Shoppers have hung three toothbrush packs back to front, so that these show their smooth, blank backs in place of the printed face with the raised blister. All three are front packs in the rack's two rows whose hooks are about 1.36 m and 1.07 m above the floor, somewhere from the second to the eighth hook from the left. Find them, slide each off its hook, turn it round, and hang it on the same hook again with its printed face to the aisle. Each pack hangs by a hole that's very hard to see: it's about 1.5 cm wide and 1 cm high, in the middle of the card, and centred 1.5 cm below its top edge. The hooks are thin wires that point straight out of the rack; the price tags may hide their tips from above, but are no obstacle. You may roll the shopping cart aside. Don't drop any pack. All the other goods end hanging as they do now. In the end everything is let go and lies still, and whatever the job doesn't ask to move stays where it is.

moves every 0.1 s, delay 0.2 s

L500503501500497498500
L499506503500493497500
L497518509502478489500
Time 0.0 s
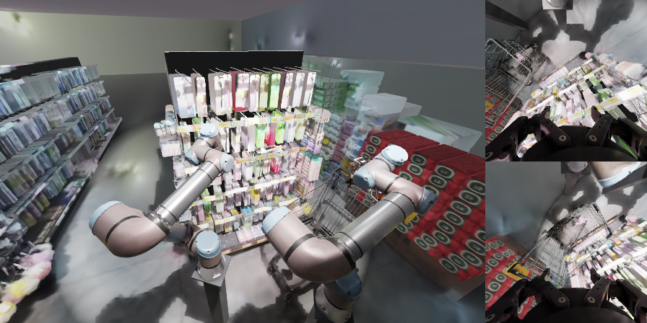C532 R649654428510589545404496529087 L477652479514588545404500529088

L494529515503463482500
L492542522504448473500
L490551526505437466500
L489557529507431460500
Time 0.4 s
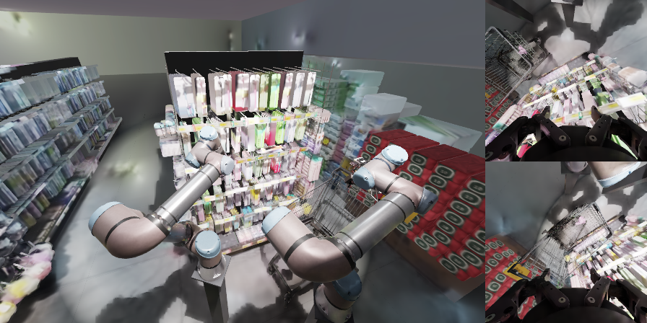C532 R649654428510589545404496529087 L476657482513586549401510509088

L488560531508428456500
L488562531509428453491
L487563531510428451491
L487564532512429449491
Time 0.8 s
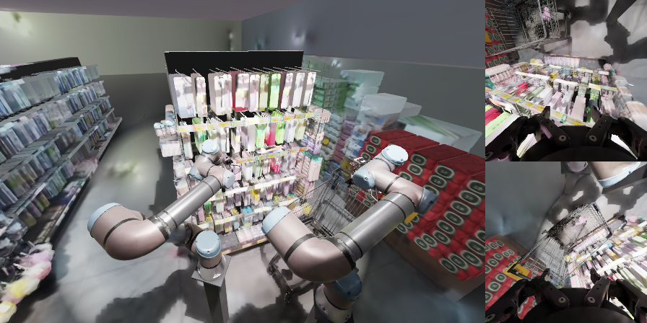C532 R649654428510589545404496529087 L474668488510581559415537463088

L487564531513430448490
L487564531515432446495
L486565531517433444500
L486565531519435443500
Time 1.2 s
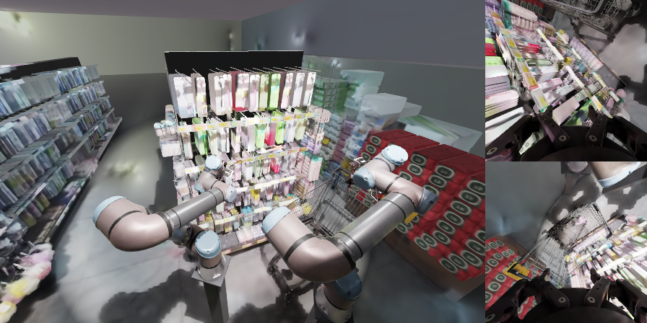C532 R649654428510589545404496529087 L471685497502571570479569431079

L485565531521436441500
L485565531523438440500
L485565531525440439500
L485566530527442438500
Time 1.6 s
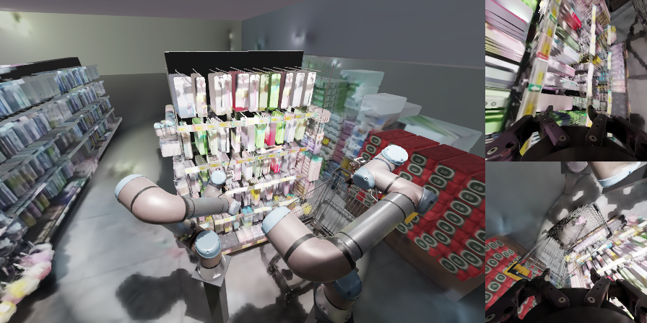C532 R649654428510589545404496529087 L469699504493562578541573445078

L485566530530444438500
L486562528530450441500
L486558526530455445500
L489544519524466458500
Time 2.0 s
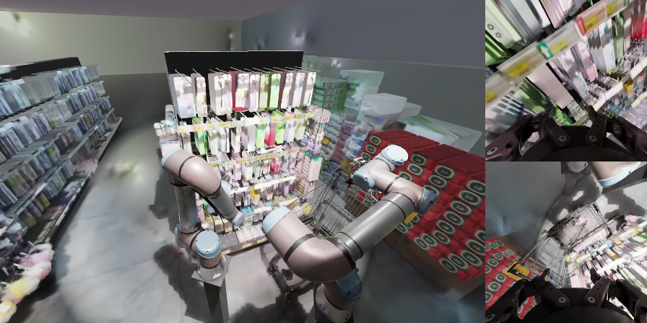C532 R649654428510589545404496529087 L465717514480550584592540498078

L492532513517476470500
L495520507511486482500
L497511504506492490500
L499506502503496495500
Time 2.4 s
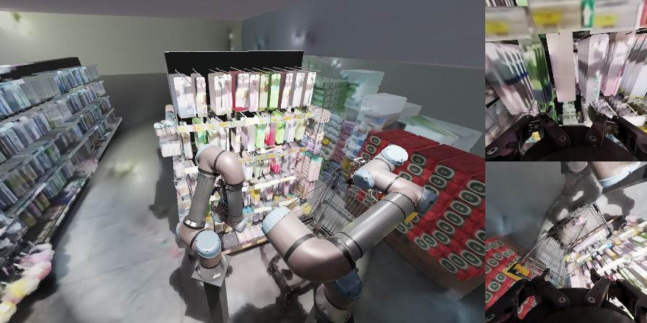C532 R649654428510589545404496529087 L463726518473542586596507527078

L500503501
hold
hold
hold
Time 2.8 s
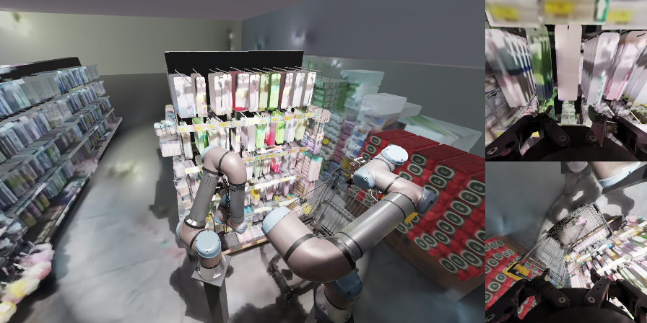C532 R649654428510589545404496529087 L463728518471541586595500532078

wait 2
L498497505501500501500
L496495509502500501500
L489488521505500503500
L483482533509500504500
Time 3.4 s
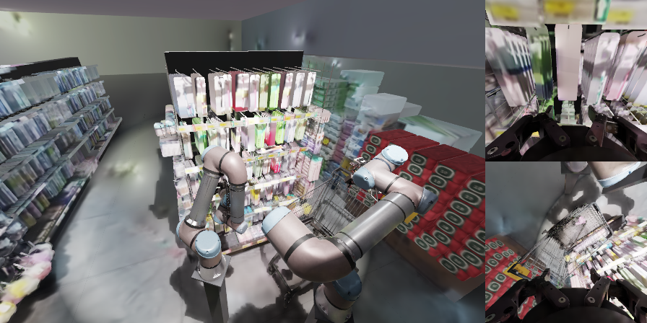C532 R649654428510589545404496529087 L463728519471540587595500532078

L480481541509501504500
L479483545508501503500
L480488546506500502500
L481492545503500501500
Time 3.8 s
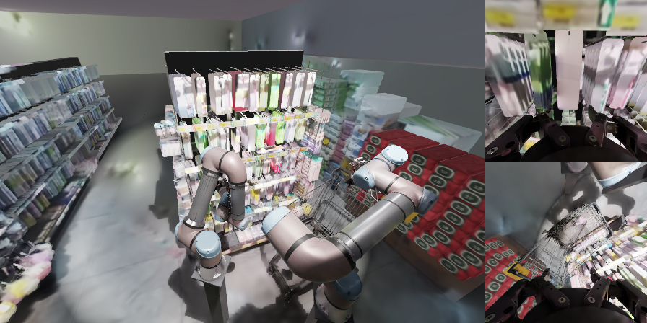C532 R649654428510589545404496529087 L459724527470534589595500532078

L484495538
L487497532
L491499522
L494500514
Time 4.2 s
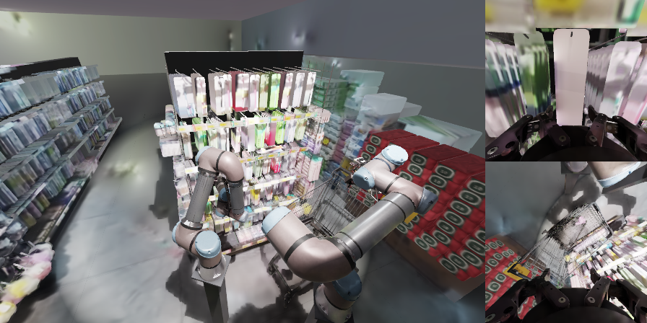C532 R649654428510589545404496529087 L455722537470531590595500532078

L496500508500500501460
L497501505500500501460
L498501503500500501460
L499501502
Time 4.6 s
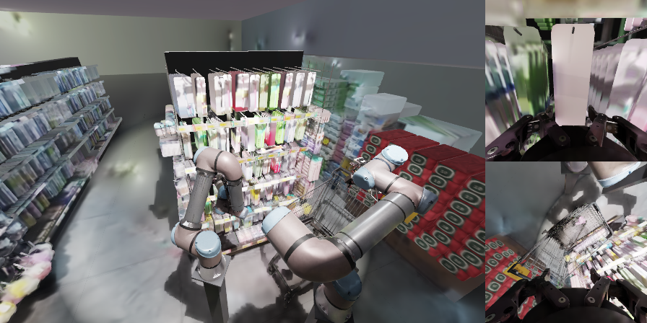C532 R649654428510589545404496529087 L454722541470531590595500532078

L500500501500500500460
L500500500500500500460
L500500500500500500460
L500500499500500500460
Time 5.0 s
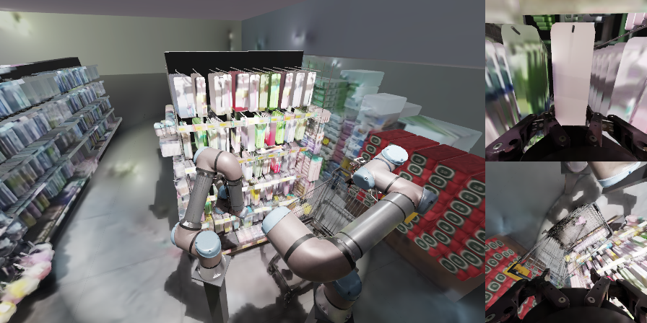C532 R649654428510589545404496529087 L454722541469531590595500532067

R496500503501500501500 L500496500
R492500505502501502500 L500492500
R473500518505502508500 L501492498
R455500529508503514500 L502493495
R435500541509504521500 L503495490
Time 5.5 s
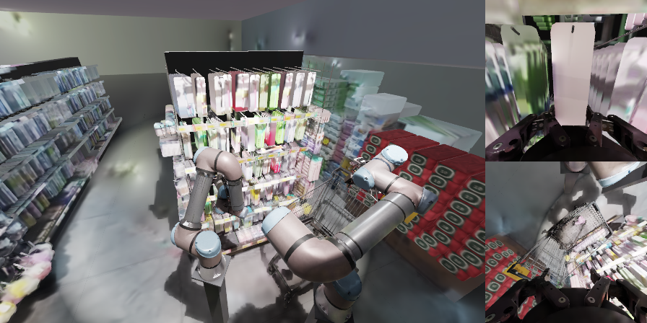C532 R647654429509588546405495529087 L454722541469531590595500532067

R421499550510504527500 L505497486
R412499556508504532500 L509498473
R407499558506504535500 L513498462
R404499559502503538500 L520496450501502500490
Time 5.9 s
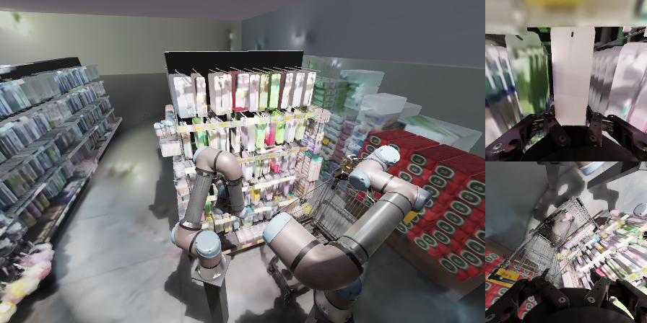C532 R635654437498585552407479531087 L454721539469531590595501532067

R403500560498502540500 L525494441501504500490
R402499559492501541500 L539481445503514502490
R402498560488500541500 L550469451504524504490
R402498559483499540500 L564454462507537506490
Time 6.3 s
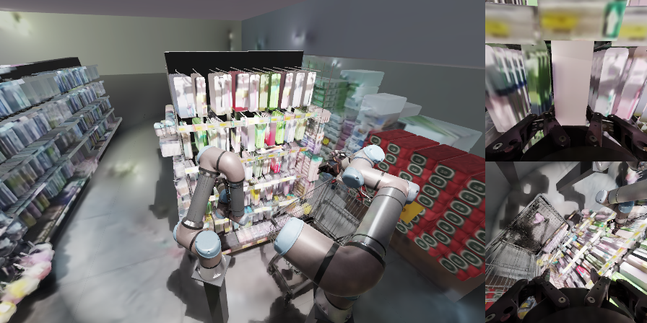C532 R610654454471578555421448533087 L460720527472531591596501530067

R402498559478498539500 L575443471509547507490
R402498559473497538500 L582435476511553507490
R402499558469496536500 L587430479513557506490
R402499558463494533500 L588427479515558505490
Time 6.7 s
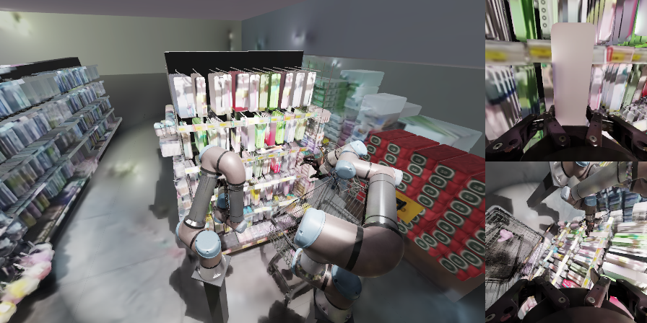C532 R587654468445571544442429541087 L475710518500526597600504499067

R402499558460493530500 L588426479516559504490
R402499558455491525500 L588425479516559502490
R403499558452490521500 L587425478516559501490
R404500557450489515500 L580430479515555499490
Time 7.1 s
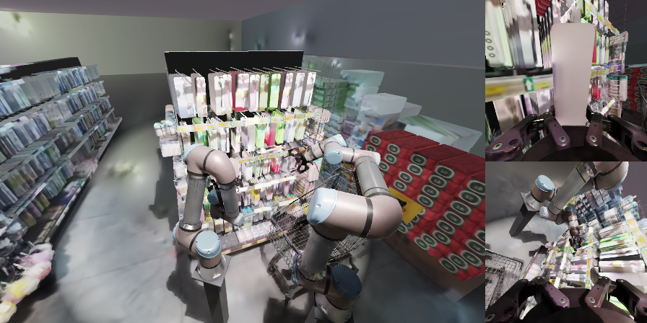C532 R564653483424562520460431560087 L497693514545516588588510453067

R405500556448487511500 L573435480514551498490
R414501550452487506500 L554450484510539498490
R422502544455488502500 L537464488507527498490
R441502531466490500500 L521479492504516499490
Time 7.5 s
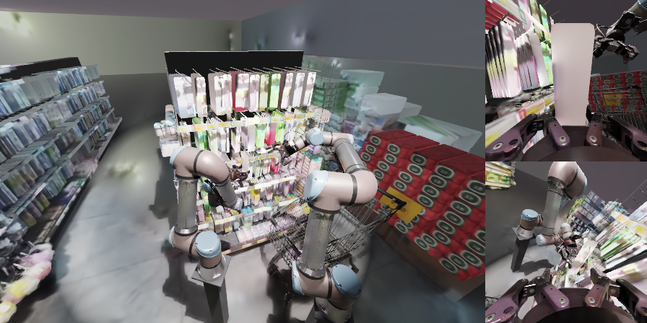C532 R542652497416553488460455580087 L516677509580506560559517421067

R459503520476493499500 L511488495502509499490
R475503510486495499500 L506494498501504500490
R486503505492497499500 L503497499
R493502502496499500500 L501498500
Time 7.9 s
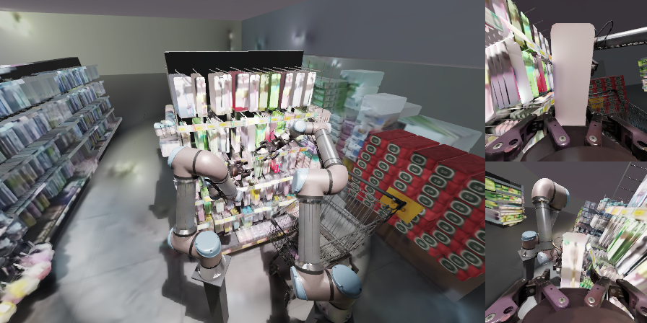C532 R528652505417546468454477586087 L521672507587504549548519414067

R496502501
R498501500
hold
hold
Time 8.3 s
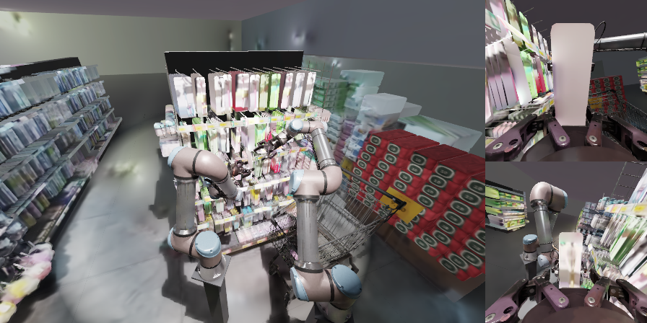C532 R527653506418545466453480586087 L522672507587504549547519414067

hold
hold
hold
hold
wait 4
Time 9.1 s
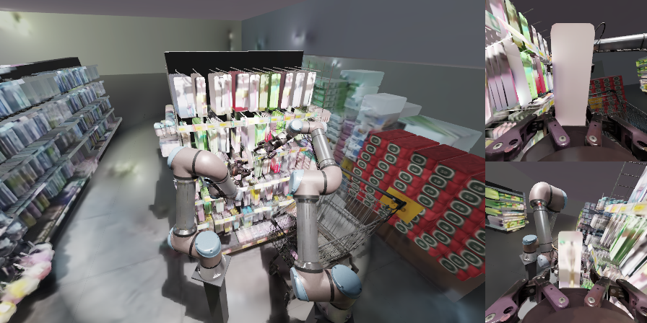C532 R526653506418545466454480586087 L522672507587504549547520414067

R499500500
R498500499
R494502499
R490503497
R483506494500499500500
R477510492
R471513489
R468516486
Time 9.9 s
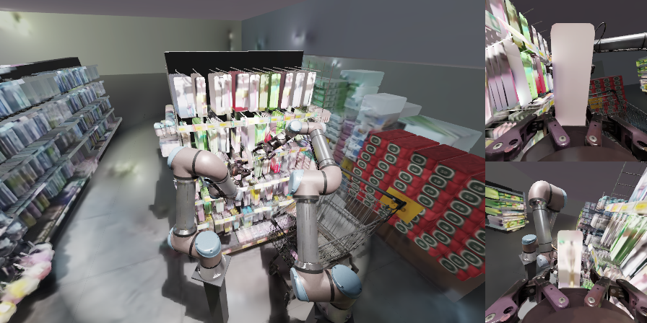C532 R524654505418545466453480586087 L522672507587504549547520414067

R472513488
R478511490
R486506493
R492503496
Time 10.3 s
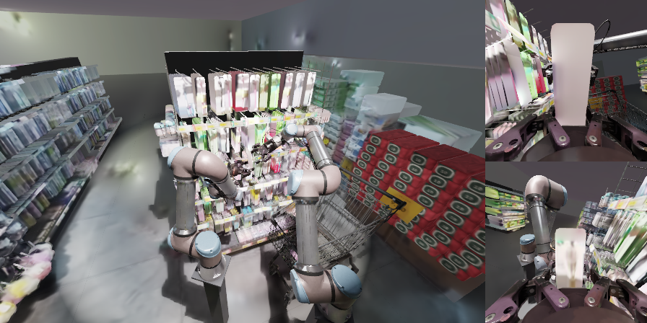C532 R517658502418545465453480586087 L522672507587504549547520414067

R495501497500500500460
R497501498500500500460
R498500499500500500460
hold
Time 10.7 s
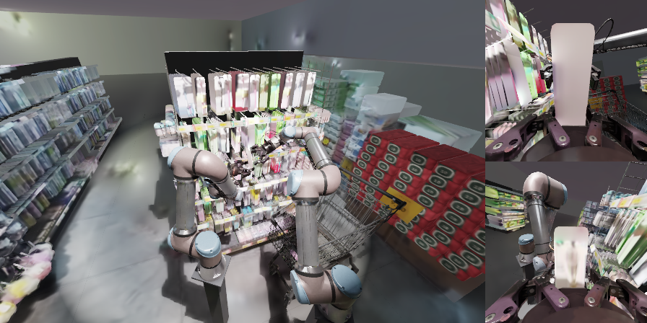C532 R515659501418545465453480586087 L522672507587504549547520414067

R499499499500500500460
R499499499500500500460
R499499499500500500460
R499499499500500500460 L500500499500500500521
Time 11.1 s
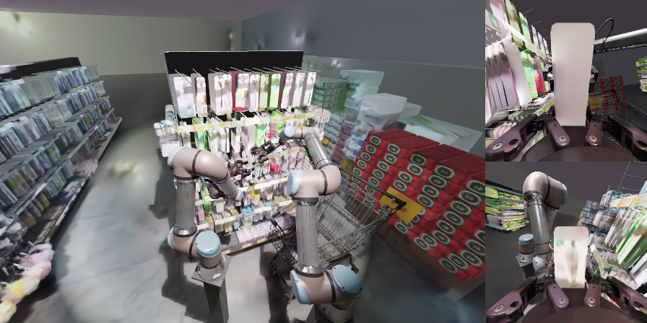C532 R515659501418545465453480586067 L522672507587504549547520414067

L499500499500500500521
L499500499500500500521
L499500499500500500521
L498500499500500500521
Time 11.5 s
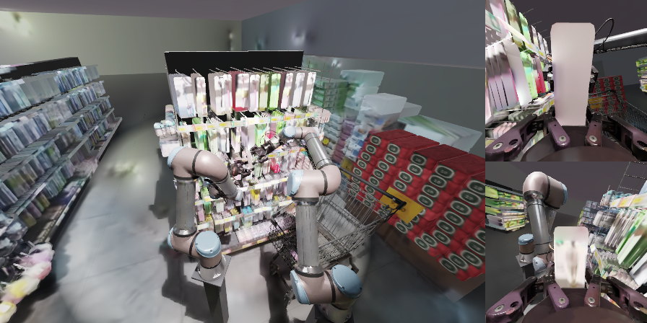C532 R515659501418545465453480586067 L522672507587504549547520414067

L497500498500500500505
L489499493
L481498489
R496504502499504501490 L474491484
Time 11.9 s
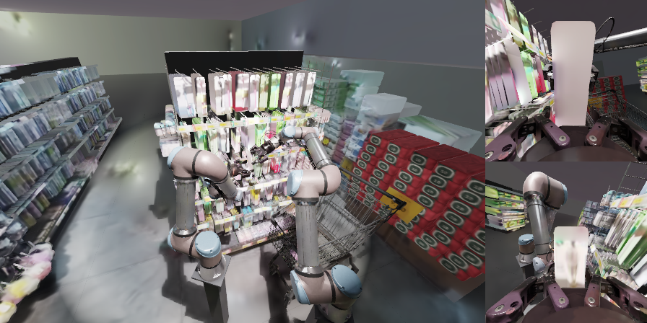C532 R514659501418545465453480586067 L521672507587504549547519414088

R492508503498508501490 L468484480499498499500
R481517506497517502490 L463465474496496499500
R472524508496526503490 L458449470494493499500
R467529509496530503490 L454433465492491499500
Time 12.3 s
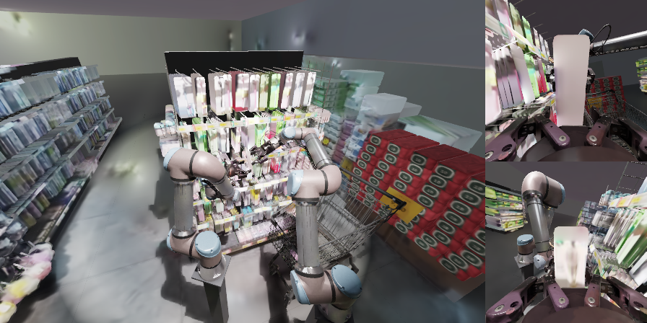C532 R513660502416544468457481588067 L514670503587504549548519414088

R471524506497526503490 L464444472493492499500
R471524505497526504490 L462439470492491499500
R477518502498520503490 L473456478494493499500
R475519503497521504490 L470451476494492499500
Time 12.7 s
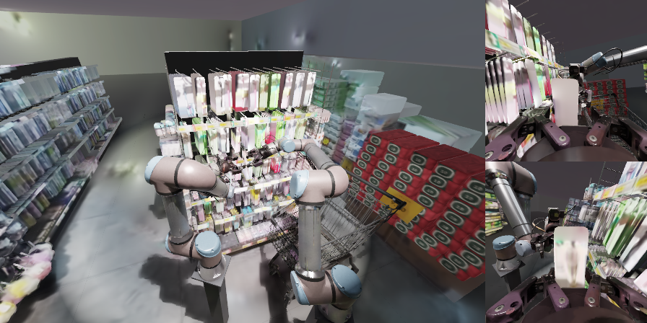C532 R506667505410542487478483596067 L504655496583506555554513417088

R480514501498517503490 L478464483495494499500
R476518503498521504490 L474456480494493499500
R473521505498524504490 L478462483495495499500
R475520504498522504490 L483470487497496499500
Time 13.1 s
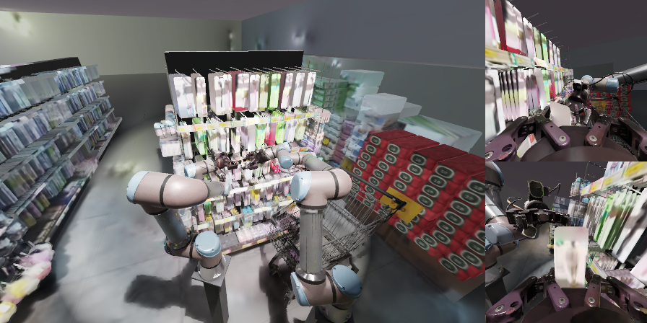C532 R502671506408540499493484599067 L499646491580508559558509419088

R469527506497528505490 L486476489498497499500
R461535509497536507490 L492485493
R453542512497543508490 L495490496
R445548514498551510490 L498494498
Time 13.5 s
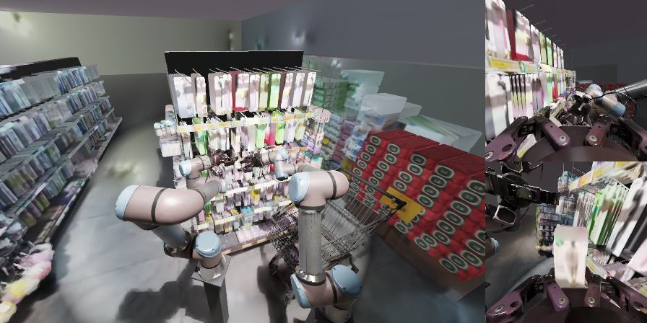C532 R495676508409538519514486598067 L494638488578510562561506421088

R439553516498558512490 L499496499
R436554517500562514490 L500498500
R437554516501563515490
R440551516503560515490
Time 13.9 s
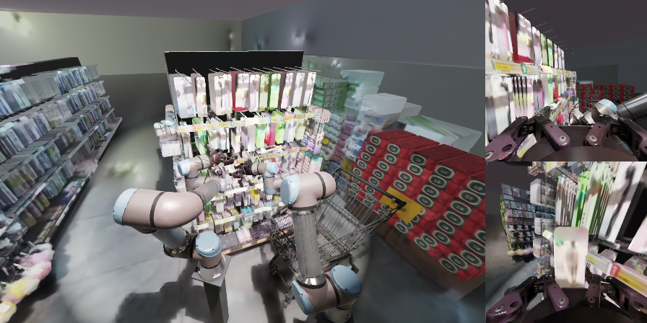C532 R481689512423535553553489584067 L493637487578510562562506422088

R443548516504557514490
R451539522504545511490
R458531528504534508490
R467520536503521505490
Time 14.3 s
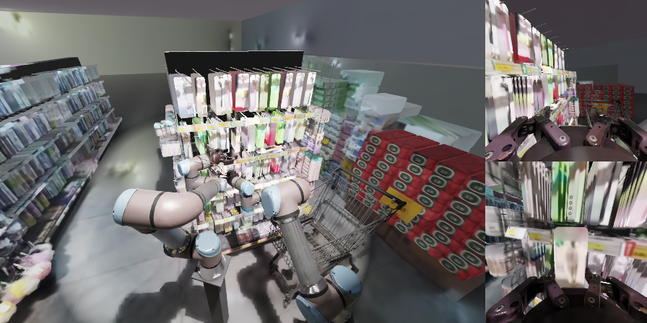C532 R467701518454527585587496549067 L493636487578510562562506422088

R472513543501512503490
R477508545501506501490
R481505545500503500490
R486503535
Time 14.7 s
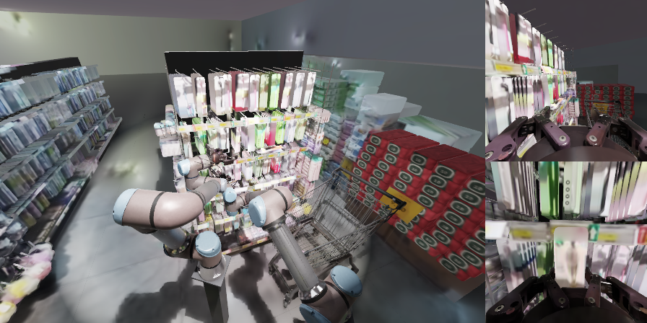C532 R459705527468523592594498533067 L493636487578510562562506422088

R491502526
R496502517
R498502509
R499502505
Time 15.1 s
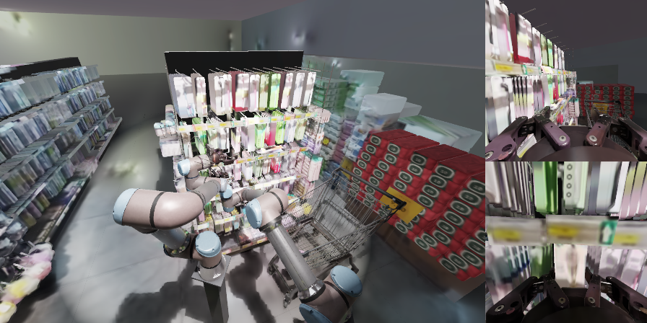C532 R456706534469523592595498532067 L493636487578510562562506422088

R500502503
R500502502
R501501501
hold
